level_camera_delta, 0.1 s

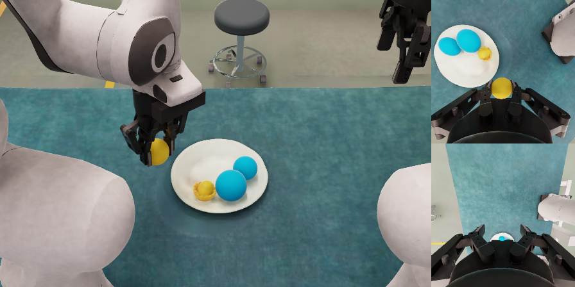R 280 412 566, -1 100 -3, 0 -3 -100, 85. L -109 605 548, -5 99 -13, -73 -13 -67, 42. Camera 705, 0 73 69, 100 0 0

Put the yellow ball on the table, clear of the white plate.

R471517495501496499500 L468500496499500497460
